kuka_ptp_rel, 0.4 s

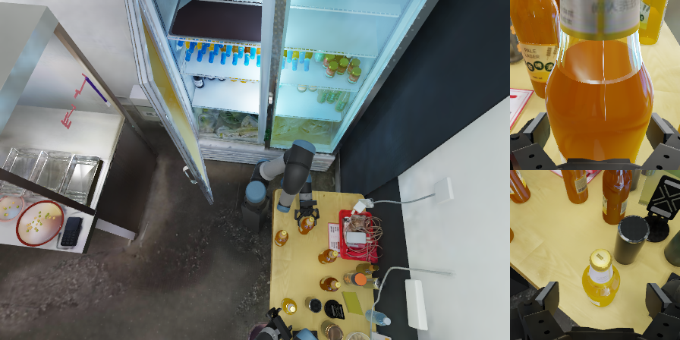R joints -138 -126 122 -80 -125 101, -81 -225 270, 56 15 -82, 26 -97 0, 75. L joints -169 -64 155 -220 -147 45, 230 160 60, -23 -88 -42, -97 25 0, 82. Camera -157 -30 1695, 12 35 -93, 95 -32 0

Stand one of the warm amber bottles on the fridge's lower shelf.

R: PTP_REL {A1 2.85, A2 1.80, A3 -3.74, A4 3.87, A5 0.40, A6 3.42}
R: GRIP(74.7)
L: PTP_REL {A1 0.13, A2 -0.45, A3 -0.06, A4 1.04, A5 -0.25, A6 0.54}
L: GRIP(27.0)
